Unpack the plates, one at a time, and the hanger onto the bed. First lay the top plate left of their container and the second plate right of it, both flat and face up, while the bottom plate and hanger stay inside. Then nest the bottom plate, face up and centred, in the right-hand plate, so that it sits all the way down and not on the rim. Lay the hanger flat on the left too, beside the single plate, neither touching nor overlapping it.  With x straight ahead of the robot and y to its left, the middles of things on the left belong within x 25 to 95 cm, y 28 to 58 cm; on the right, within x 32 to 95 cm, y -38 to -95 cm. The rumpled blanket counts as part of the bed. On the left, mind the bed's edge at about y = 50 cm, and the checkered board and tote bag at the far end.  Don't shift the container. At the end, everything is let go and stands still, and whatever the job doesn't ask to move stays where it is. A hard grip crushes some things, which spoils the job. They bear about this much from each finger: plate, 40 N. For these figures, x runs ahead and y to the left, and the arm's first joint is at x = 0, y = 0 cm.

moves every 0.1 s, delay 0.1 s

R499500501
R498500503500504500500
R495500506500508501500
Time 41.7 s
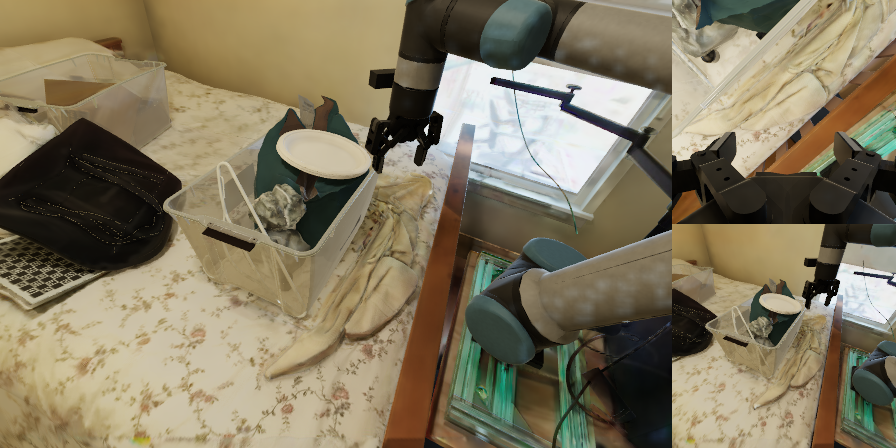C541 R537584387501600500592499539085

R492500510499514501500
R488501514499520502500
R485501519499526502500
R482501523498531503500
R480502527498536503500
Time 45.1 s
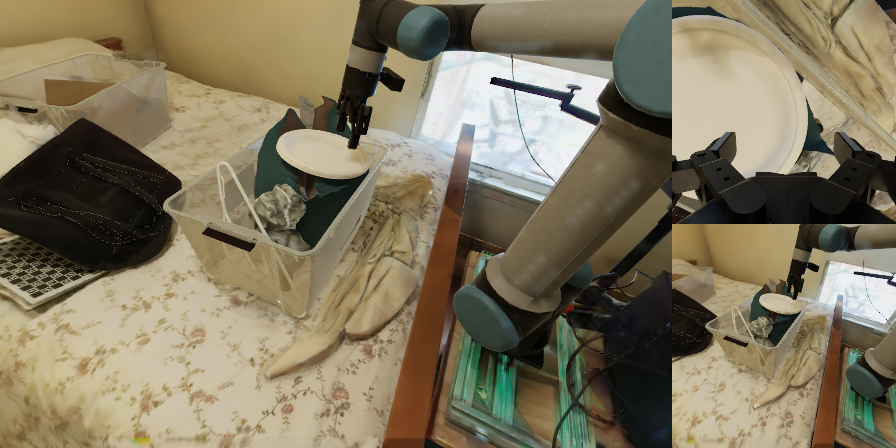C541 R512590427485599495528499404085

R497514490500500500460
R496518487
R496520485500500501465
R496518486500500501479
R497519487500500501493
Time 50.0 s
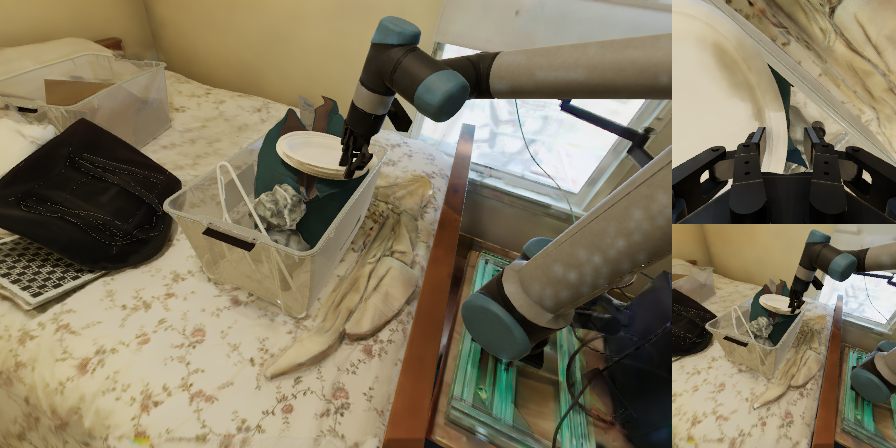C541 R513600412480597511526516405034

hold
hold
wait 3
R499500501508501503500
R499500502515503505500
R499502502523504507500
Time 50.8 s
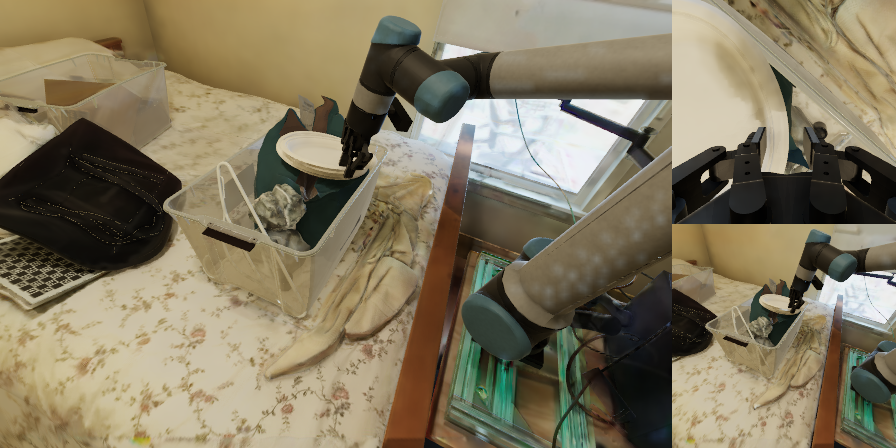C541 R513600412480597514525519405034

R499504501527505508500
R499505501530505509500
R499506501531505510500
R499507502531505510500
R499507502530505509500
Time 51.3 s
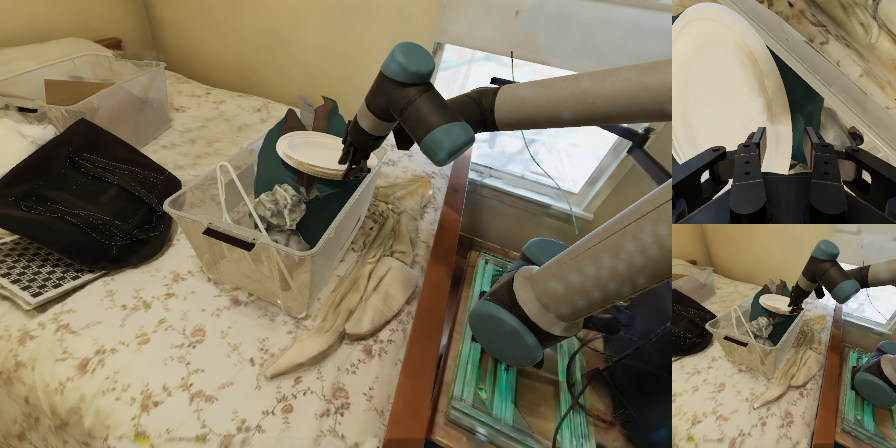C541 R512601413473587541518546413034

R500506502524504508500
R500506502521504507500
R500506503518504506500
R500506503517503505500
R500506503515503504500
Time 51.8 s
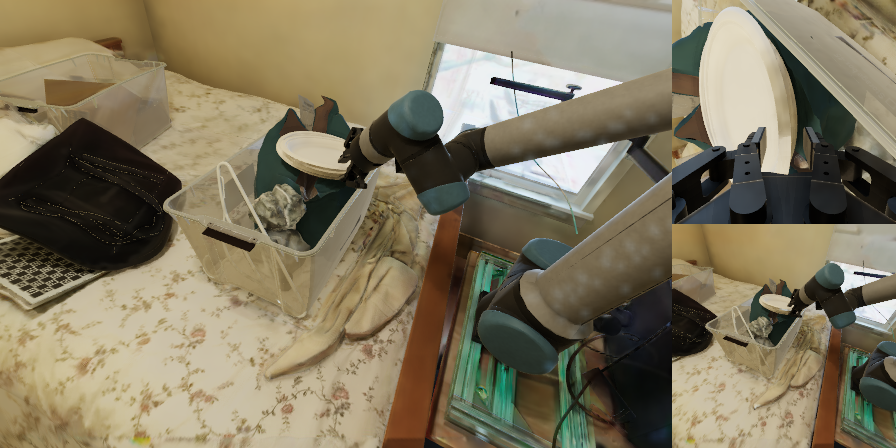C541 R512602415469571563510569428034

R500506502511502503500
R500505501507501501500
R501505500503501500466
R501504500501500500466
R501504500500500499466
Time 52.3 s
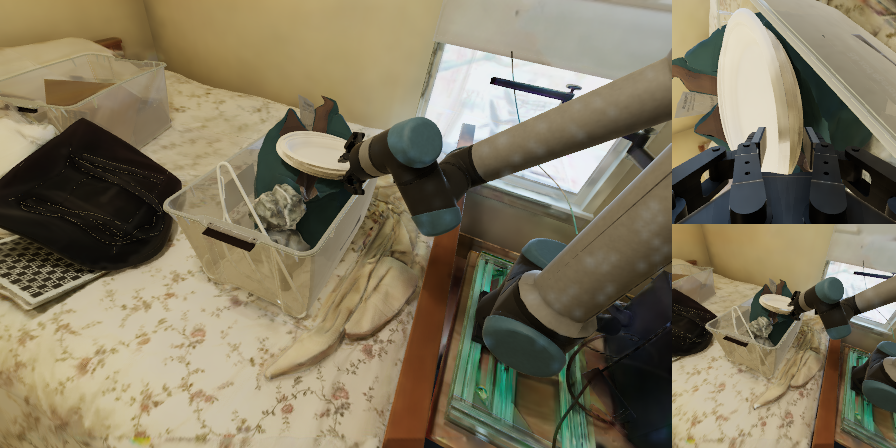C541 R511602415468562571506577436034

R501504500
R501503500500500499476
R500502500500500500489
R500502499499500500490
R500501499499500500490
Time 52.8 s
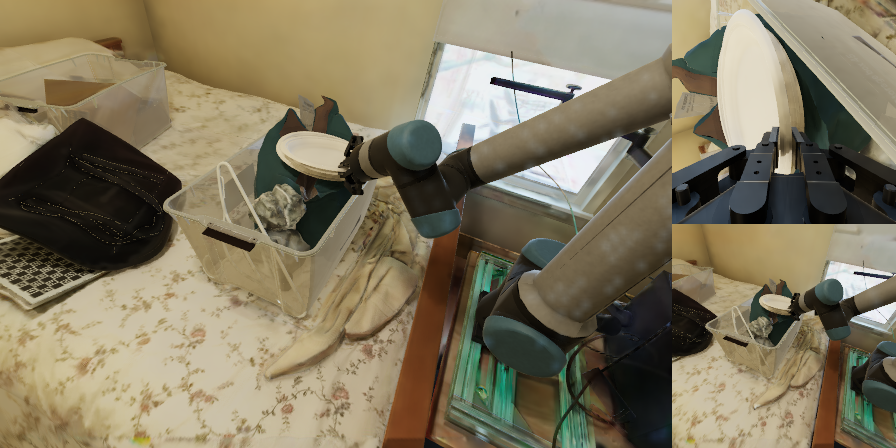C541 R512603415468562572506577436010

hold
hold
hold
hold
R500493500
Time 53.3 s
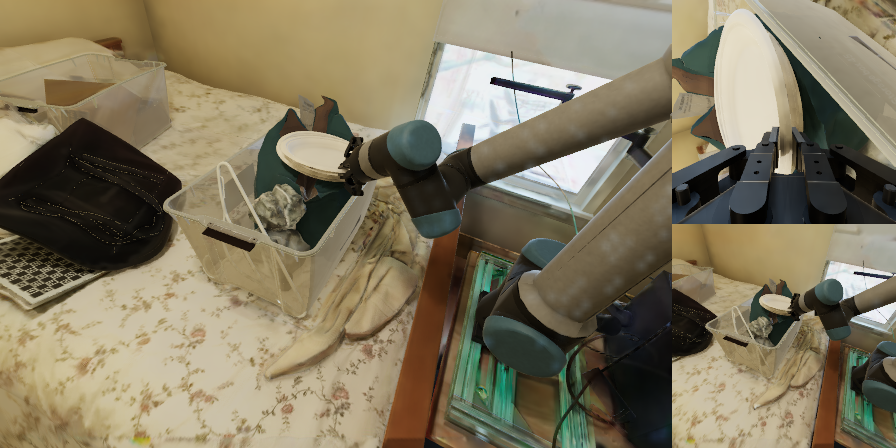C541 R512604415468563571506576436010

R500487500
R500487500
R500488501
R499491501
R499493502
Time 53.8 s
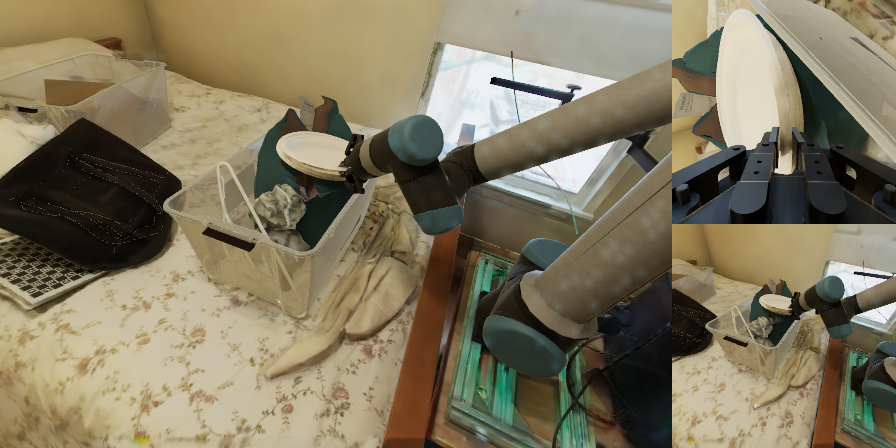C541 R512602415469563571507576435010

R499494502
R499495502
R499495502
R499497502
R499498501
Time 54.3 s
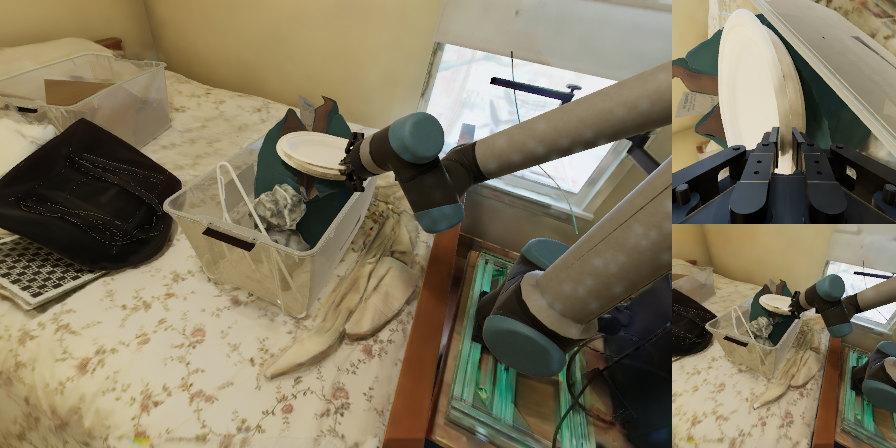C541 R512601415468563571506576435010

R500499501
hold
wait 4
R500493497
R502473491
R504453485
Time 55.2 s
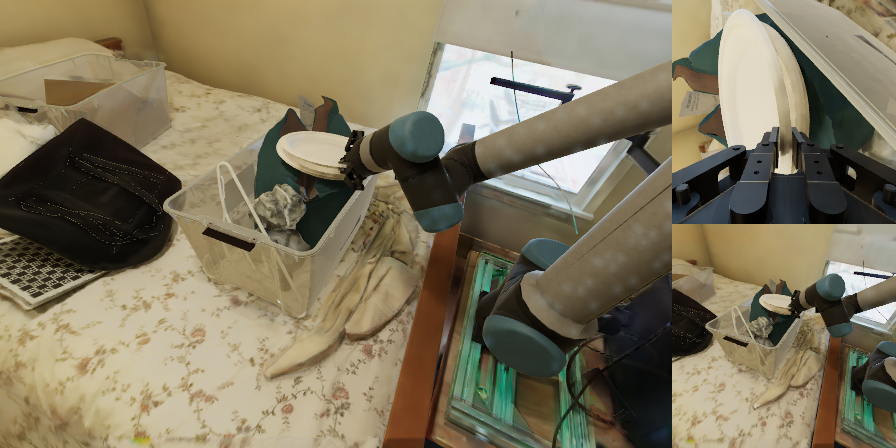C541 R512600415468563571506576436010

R505446482
R505455485
R504469488
R502482492
R501491495
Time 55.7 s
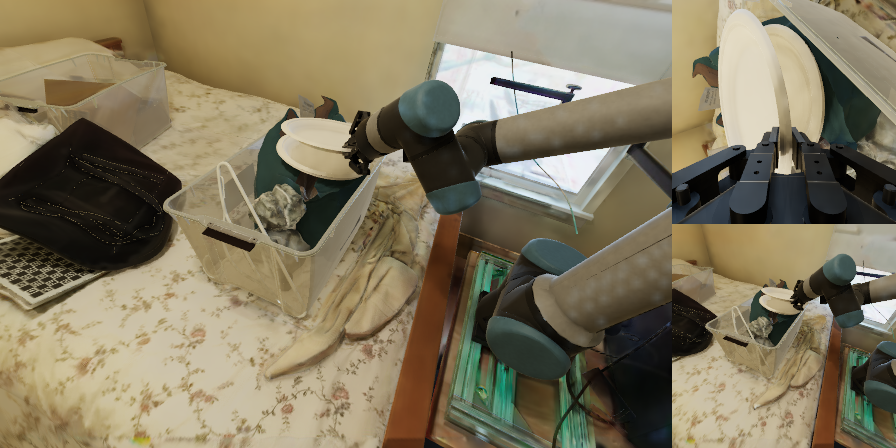C541 R513588411469563571506576436010

R500495497
R499497498
R499498498
R499499499
hold
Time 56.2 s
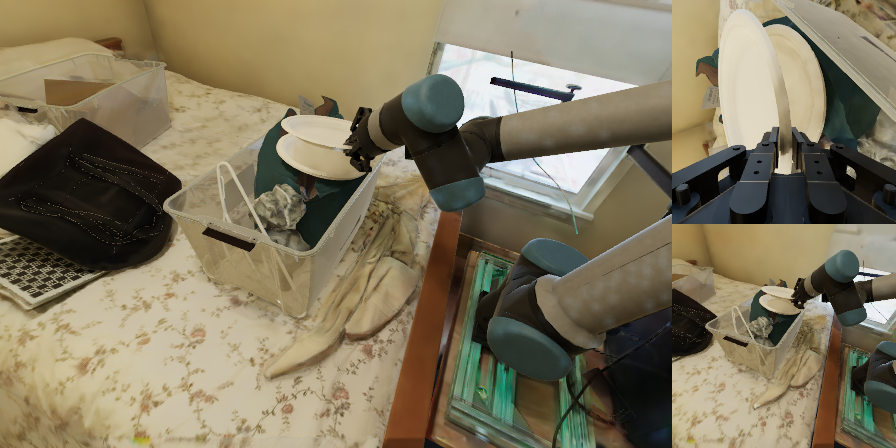C541 R513586411469563571506576436010

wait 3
R495499500
R481496499500499500490
R459491496500497500490
R432487490500496500490
R404486481500494499490
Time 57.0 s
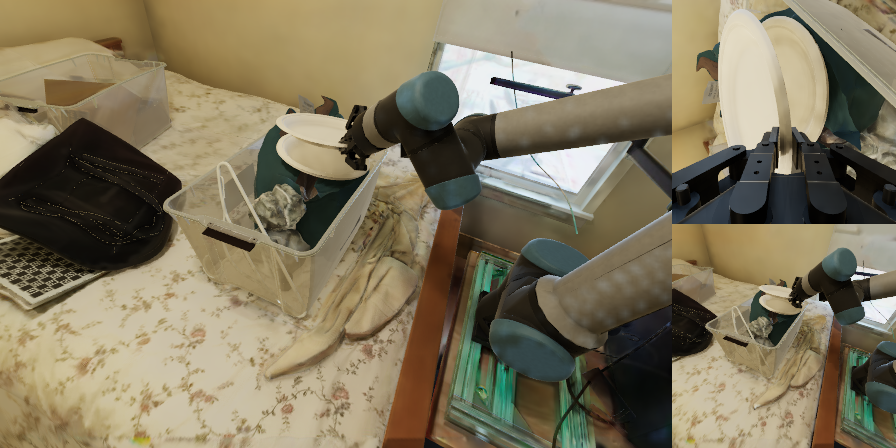C541 R509585410468562571506576436010

R378488466500493499490
R398492469500494499490
R383498453500493499490
R370506434501492500490
R395507443501493500490
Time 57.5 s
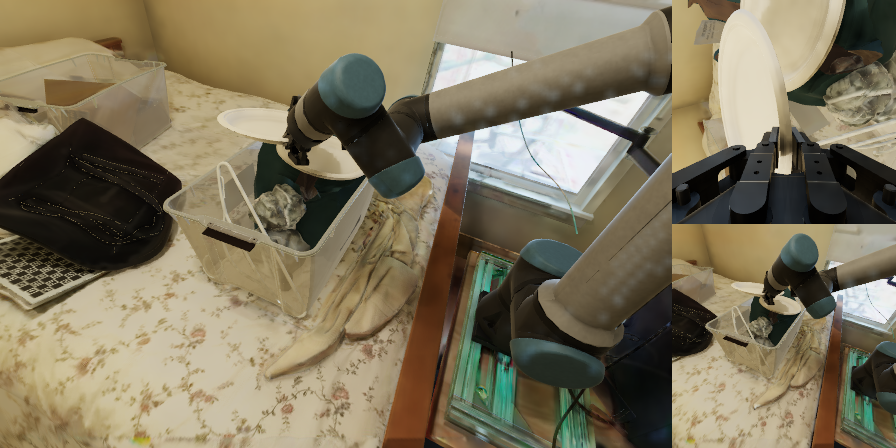C541 R478581402463563569511576436010

R382515421502492500490
R414514437501494500490
R402523414502493500490
R427520432501495500490
R416528408502494501490
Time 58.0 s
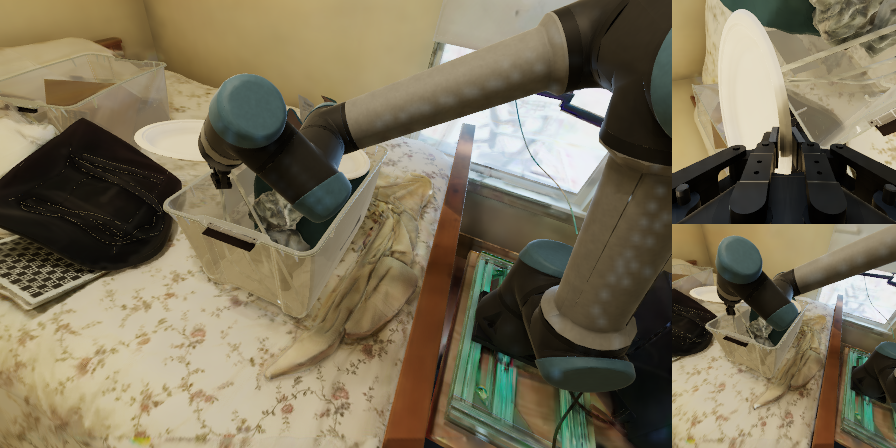C541 R445583382458561567515577439010

R412536388503493501490
R430532406502494501490
R432538394503493501490
R441540393503493501490
R449539397503493501490
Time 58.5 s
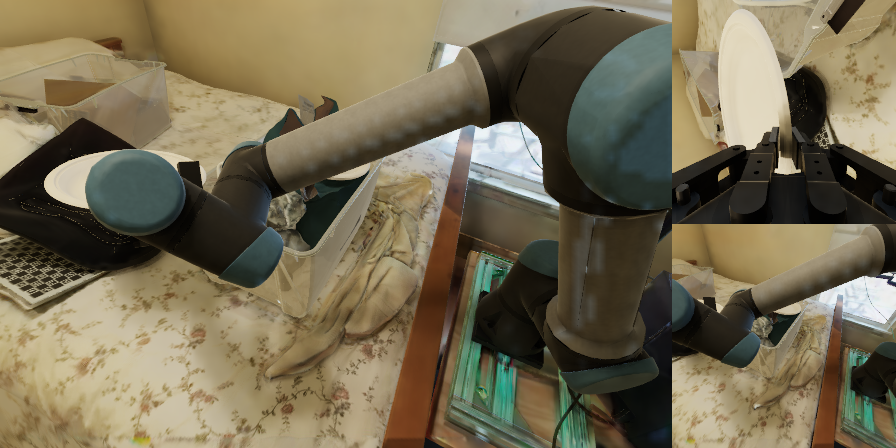C541 R422592353452559565518579441010

R461534415502495501490
R475525441501496501490
R486517465
R493511482
R497507491
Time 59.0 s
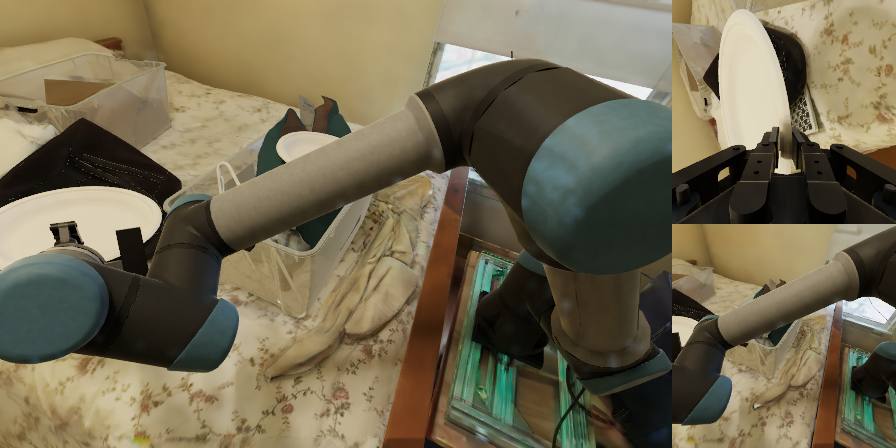C541 R411600330448557563520580444010

R499505496
R500504499
R500503500
hold
hold
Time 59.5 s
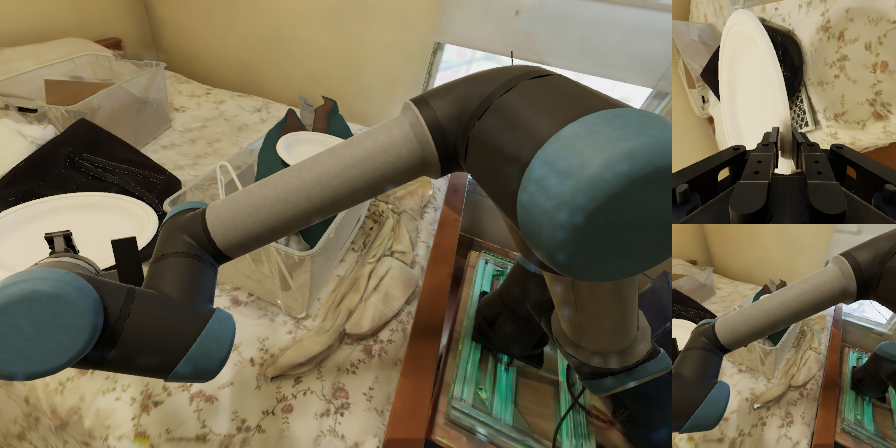C541 R410601328448557563520580444010

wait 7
R496512502500501499490
R485545504499503497490
R473593508498505494490
R465640512498507491490
R470624511498506492490
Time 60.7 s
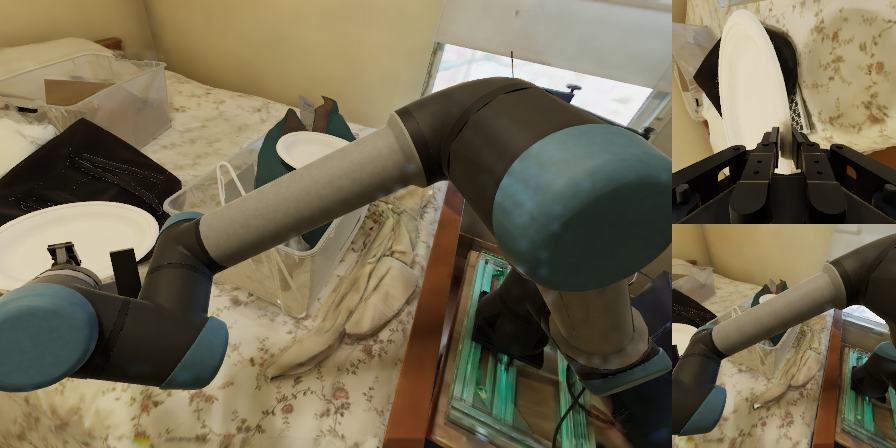C541 R407611329450559564521580443010

R474644513498507491490
R483607510498505493490
R487613512498506493490
R492597510498505494490
R495573508499504496490
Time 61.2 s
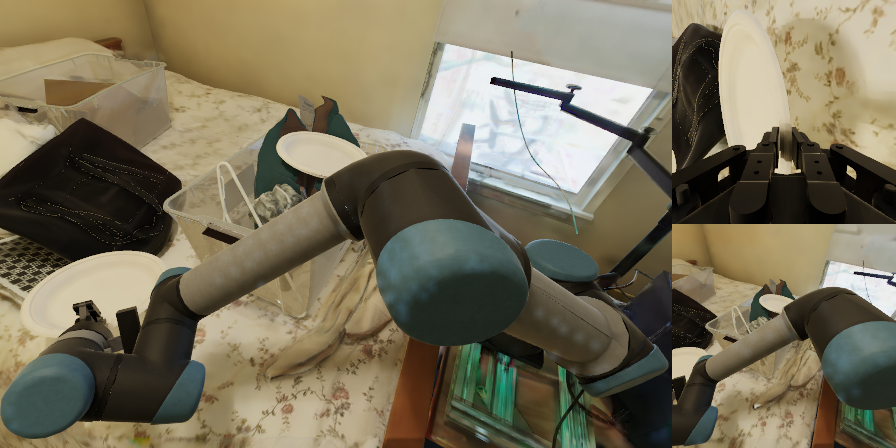C541 R400648333460564566524577440010

R497549505499502497490
R498528503
R499515502
R499508501
R499505501
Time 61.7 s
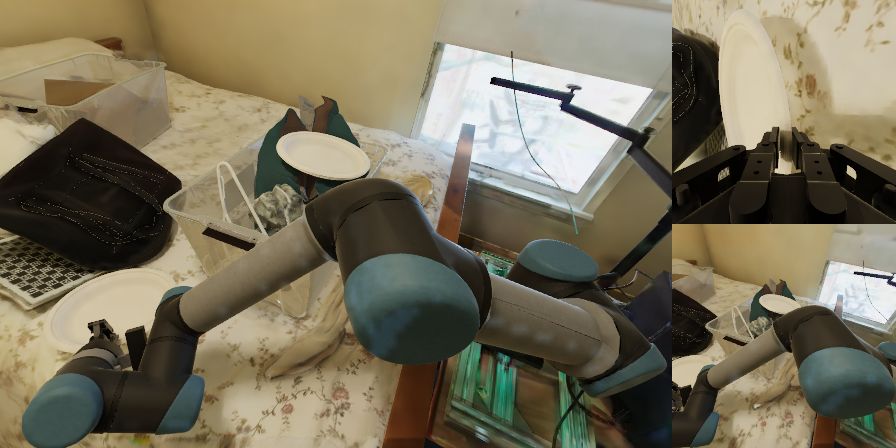C541 R399663334463566566525575439010

R499503500
hold
hold
hold
hold
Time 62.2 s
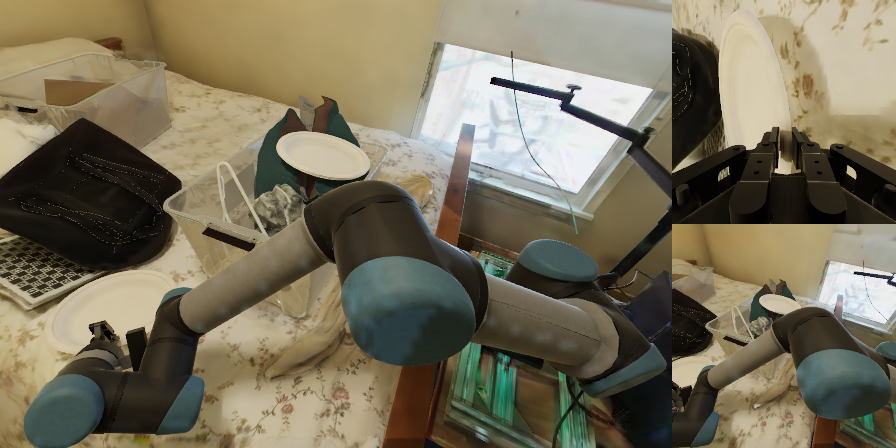C541 R399664334463566566525575439010

hold
R500504500
R500510499
R500512499
R500512499
R500510499
R500507499
R500504499501501500514
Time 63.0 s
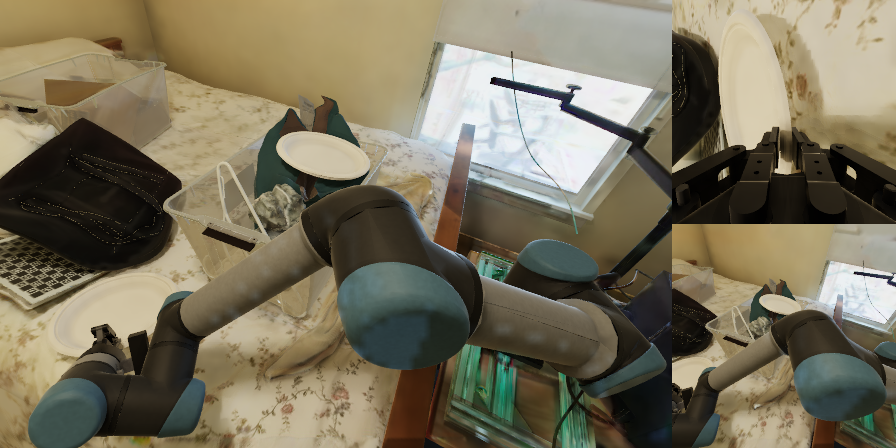C541 R399667334463566566525575439010

R500502499501501500510
R500501499501501500510
R501501498500500500510
R501501498500500500507
R501500498
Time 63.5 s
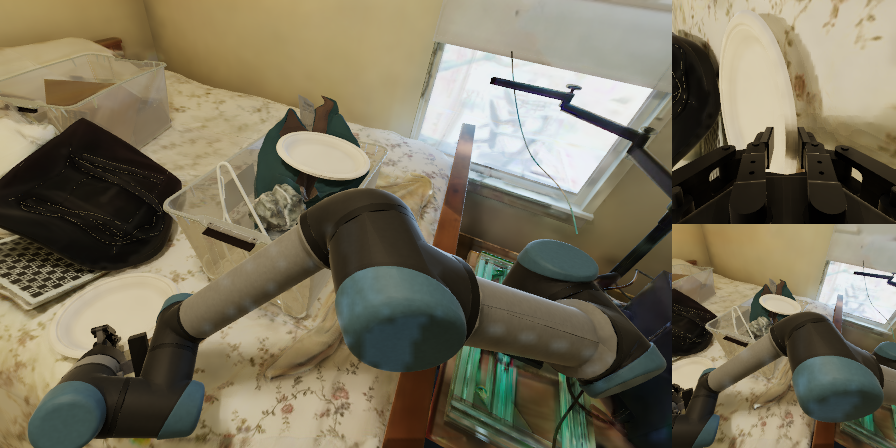C541 R399668334464565566524575439021

hold
hold
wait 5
R501498497497500499500
R503497494495499498500
R505496490492499496500
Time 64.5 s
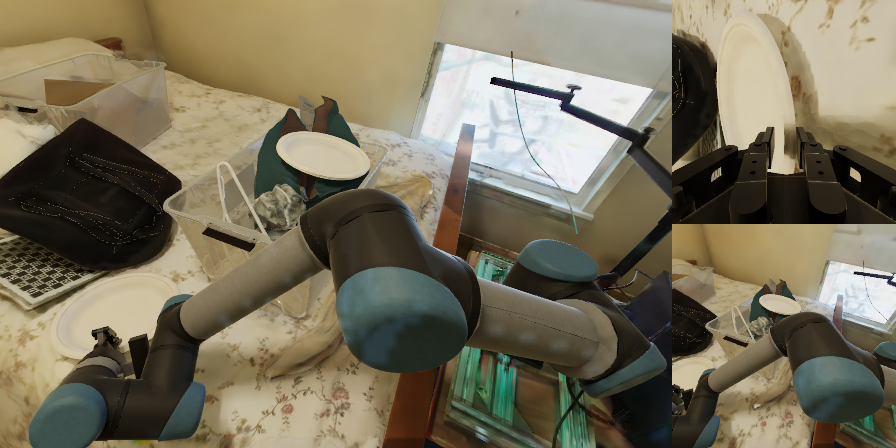C541 R399668334464566566525575438020

R506495488491499496500
R506494487490500495500
R506493487489500495500
R505494490491500496500
R505491490491500496520
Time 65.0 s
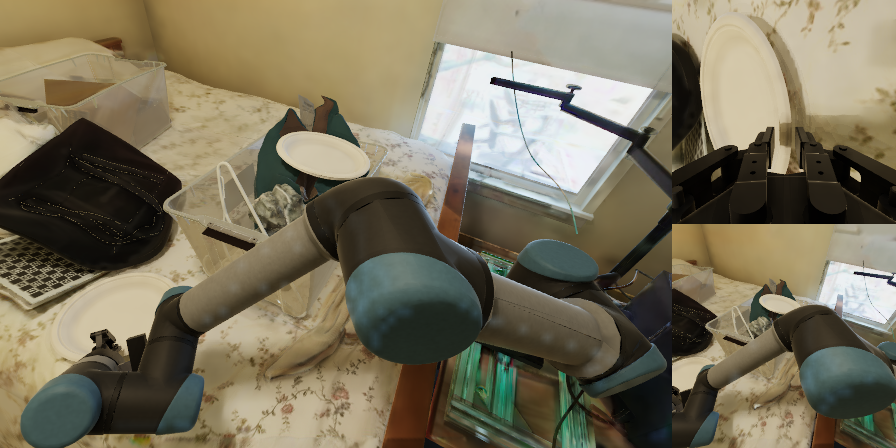C541 R401668329467573559529568432020

R506488490491500496520
R505483492492500496520
R505479494493500497520
R504476497493500497510
R503474499494500498500
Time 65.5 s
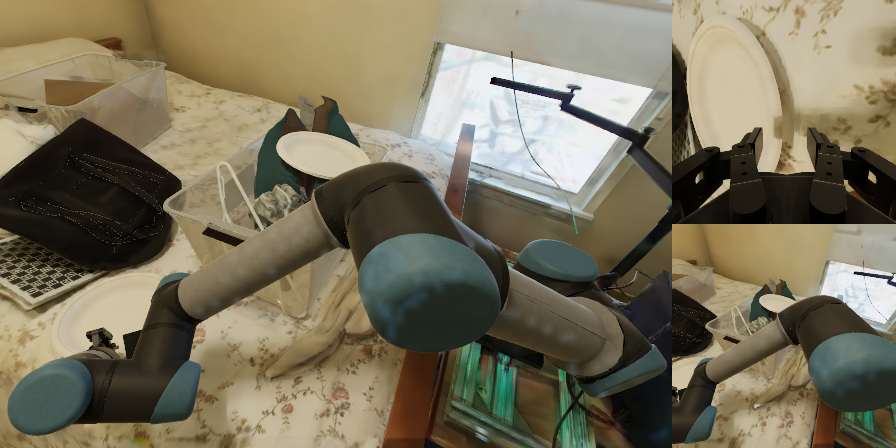C541 R403665326470580552532560427040

R502479500495500498500
R500484501497501499500
R500490502
R499493503
R498494503
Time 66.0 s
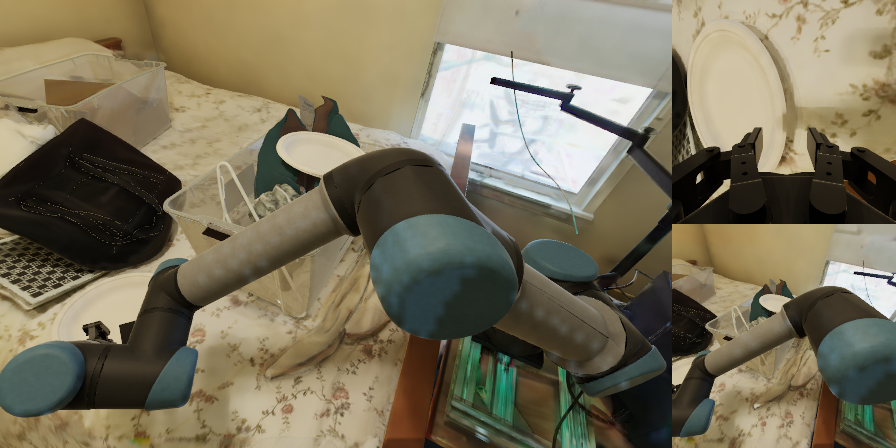C541 R404661325472583548533556424040

R498494503
R497495503
R498496502
R498497501
R499498501
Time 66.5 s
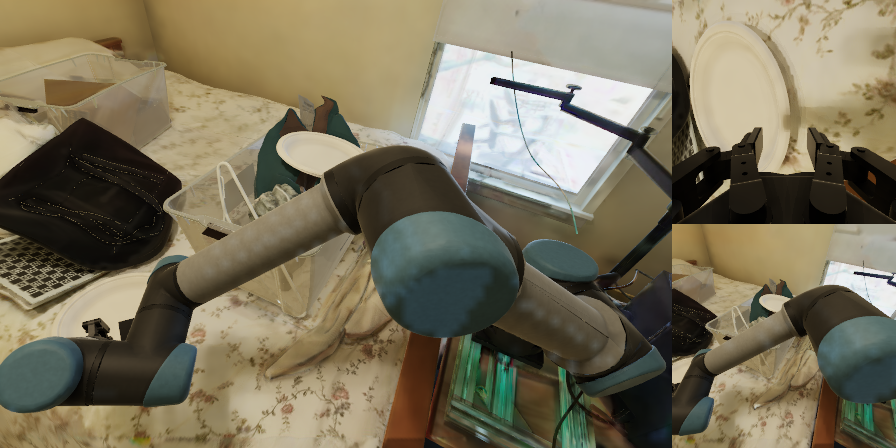C541 R404659325472583548533556424040

hold
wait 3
R502495505498500499500
R508478520494500497500
R518453541487501494500
R534427562480502491500
